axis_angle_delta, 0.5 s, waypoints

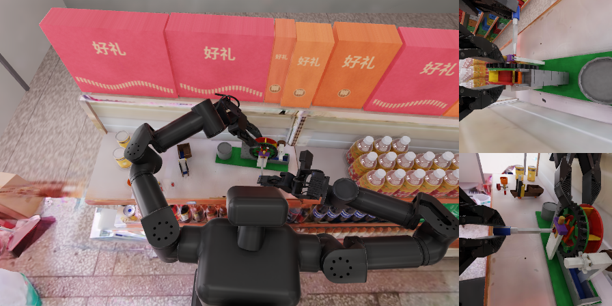R 314 -59 104, 31 66 -68, -5 -70 -71, 18. L 480 -36 154, -5 -68 -73, 100 -7 -1, 42. Camera -167 46 1088, 53 3 -85, 8 -100 1

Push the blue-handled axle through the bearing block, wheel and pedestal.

right position: 0.9 -0.1 0.0; gripper: 0.4
left position: 0.0 0.0 0.0; rotation: -0.71 -0.70 -0.09 0.1; gripper: 3.1
